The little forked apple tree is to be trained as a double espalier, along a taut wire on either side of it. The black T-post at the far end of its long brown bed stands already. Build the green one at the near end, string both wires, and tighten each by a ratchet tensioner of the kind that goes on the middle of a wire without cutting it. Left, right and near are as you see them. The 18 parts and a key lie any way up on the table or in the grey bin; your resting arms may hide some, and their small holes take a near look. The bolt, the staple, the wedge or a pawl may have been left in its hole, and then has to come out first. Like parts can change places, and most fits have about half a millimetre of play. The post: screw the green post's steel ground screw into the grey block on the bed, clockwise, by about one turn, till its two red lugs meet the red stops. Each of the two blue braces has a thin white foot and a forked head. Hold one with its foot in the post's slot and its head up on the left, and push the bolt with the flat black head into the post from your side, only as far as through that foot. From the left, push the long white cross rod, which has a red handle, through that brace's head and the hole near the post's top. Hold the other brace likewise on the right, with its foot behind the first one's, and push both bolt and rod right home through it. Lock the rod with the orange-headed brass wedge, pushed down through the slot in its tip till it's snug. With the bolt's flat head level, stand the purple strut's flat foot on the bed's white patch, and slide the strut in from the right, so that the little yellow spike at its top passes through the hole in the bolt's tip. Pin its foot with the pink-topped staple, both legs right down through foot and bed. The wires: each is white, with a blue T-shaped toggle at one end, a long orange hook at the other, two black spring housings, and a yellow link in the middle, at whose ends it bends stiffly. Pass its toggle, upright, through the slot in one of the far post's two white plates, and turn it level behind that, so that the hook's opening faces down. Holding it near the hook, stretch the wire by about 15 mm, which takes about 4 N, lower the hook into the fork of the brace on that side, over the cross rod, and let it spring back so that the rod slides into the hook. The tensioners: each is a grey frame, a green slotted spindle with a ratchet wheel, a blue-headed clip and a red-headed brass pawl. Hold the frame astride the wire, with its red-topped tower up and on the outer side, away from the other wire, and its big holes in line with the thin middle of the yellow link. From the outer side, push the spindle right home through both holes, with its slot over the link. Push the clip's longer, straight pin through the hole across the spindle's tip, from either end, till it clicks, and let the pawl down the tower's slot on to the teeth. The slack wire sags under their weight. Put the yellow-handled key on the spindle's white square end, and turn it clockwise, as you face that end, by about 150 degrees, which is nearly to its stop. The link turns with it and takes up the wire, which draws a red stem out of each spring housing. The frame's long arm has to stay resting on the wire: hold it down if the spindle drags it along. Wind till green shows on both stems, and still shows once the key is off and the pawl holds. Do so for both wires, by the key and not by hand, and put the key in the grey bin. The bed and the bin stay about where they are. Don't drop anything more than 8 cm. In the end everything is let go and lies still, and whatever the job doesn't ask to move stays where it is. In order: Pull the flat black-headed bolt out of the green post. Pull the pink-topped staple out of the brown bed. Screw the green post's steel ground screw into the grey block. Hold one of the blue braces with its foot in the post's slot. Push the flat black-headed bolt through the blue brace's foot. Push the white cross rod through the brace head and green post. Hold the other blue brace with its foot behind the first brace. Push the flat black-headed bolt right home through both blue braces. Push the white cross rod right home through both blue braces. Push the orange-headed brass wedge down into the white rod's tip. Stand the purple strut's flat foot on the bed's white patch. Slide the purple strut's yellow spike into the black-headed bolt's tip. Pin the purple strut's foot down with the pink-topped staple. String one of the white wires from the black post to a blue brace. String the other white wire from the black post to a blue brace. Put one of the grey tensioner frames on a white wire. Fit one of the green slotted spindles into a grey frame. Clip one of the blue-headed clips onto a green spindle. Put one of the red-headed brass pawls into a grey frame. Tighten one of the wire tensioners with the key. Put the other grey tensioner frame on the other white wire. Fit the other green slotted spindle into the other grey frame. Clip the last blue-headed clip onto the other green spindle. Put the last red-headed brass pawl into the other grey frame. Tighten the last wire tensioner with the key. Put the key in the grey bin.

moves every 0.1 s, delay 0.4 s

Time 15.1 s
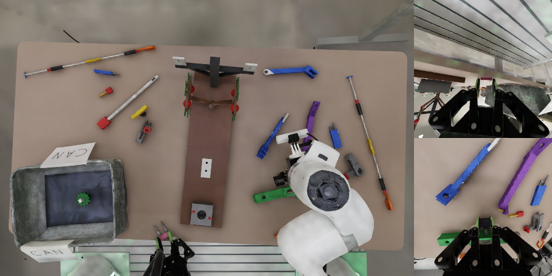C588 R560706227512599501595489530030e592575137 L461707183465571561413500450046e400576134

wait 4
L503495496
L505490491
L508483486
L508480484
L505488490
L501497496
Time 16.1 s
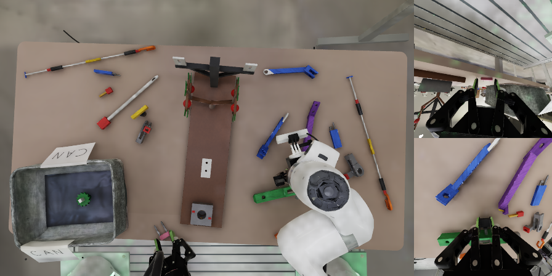C588 R560706227512599501595489530030e592575137 L463706181465571562413500451046e399576133

L498502500
hold
hold
hold
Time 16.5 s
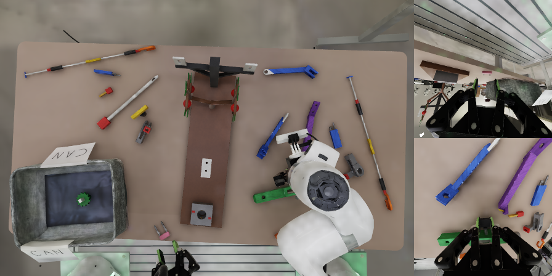C588 R560706227512599501595489530030e592575137 L464701177465570562413500451046e396576132

L503497497499499500495
L505494495499499500495
L511489496498496495495
L515487498496492490500
L518487502494489487500
L518489505494489487500
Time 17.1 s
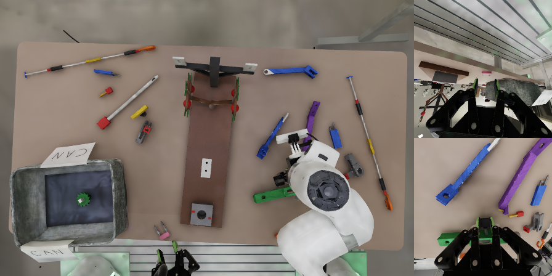C588 R560706227512599501595489530030e592575137 L466700176465571561413500450042e395576132

L520492506494490487500
L520493506495489487500
L519494508495489487500
L520496509494489487500
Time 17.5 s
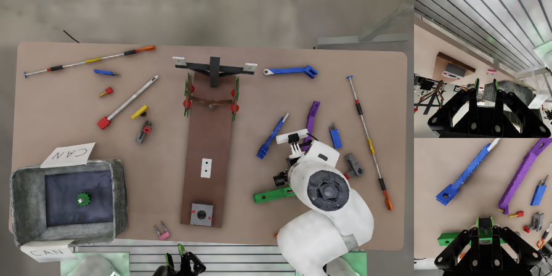C588 R560706227512599501595489530030e592575137 L473695177470581550423510438041e392576132

L520498510494489487500
L520499512494489487500
L520501512494490487500
L521502511494490487500
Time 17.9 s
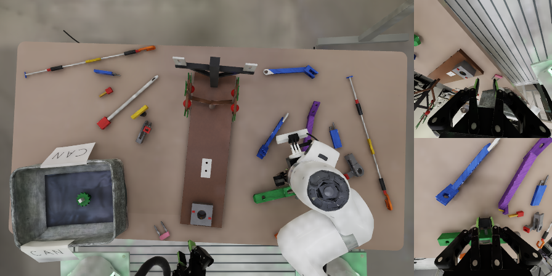C588 R560706227512599501595489530030e592575137 L482692179480590539437518425041e392576133

L520501512494489487500
L520501512494489487500
L520502512494490487500
L520502513495490486500
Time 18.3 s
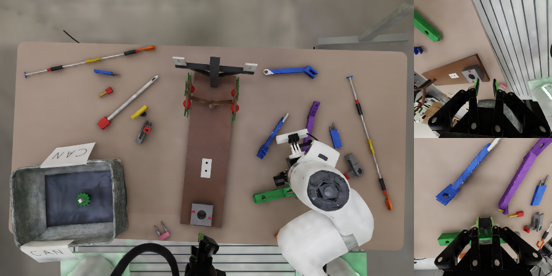C588 R560706227512599501595489530030e592575137 L491692185495596527456522413041e393576135

L520503512495489486500
L519503513494489487500
L520503513494490487500
L521502513494490487500
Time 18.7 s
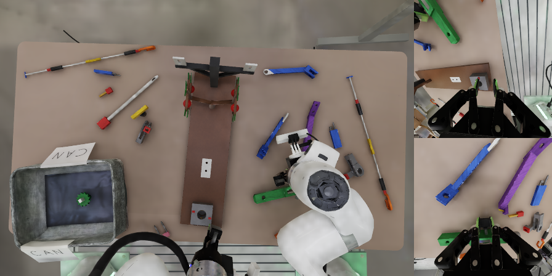C588 R560706227512599501595489530030e592575137 L499692190508598519473521406041e395576137

L521503511494490487500
L520503511494490486500
L521503513494490486500
L520504512494490486500
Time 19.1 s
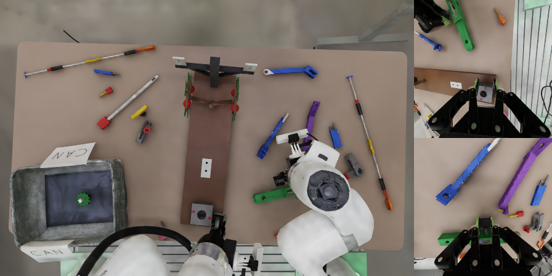C588 R560706227512599501595489530030e592575137 L507692195525596514493516402041e399576140

L521504512494490487500
L520504511495491487500
L514503507497494492500
L511504504498496495500
